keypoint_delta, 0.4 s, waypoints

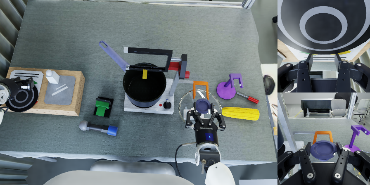R 244 846 270, 8 26 96, 100 0 -8, 62. L -476 893 396, 5 78 63, -100 0 7, 50. Camera 988, 0 93 36, 100 0 0

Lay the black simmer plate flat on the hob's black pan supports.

R501500545538500497458500503 L498472488528495505480497503
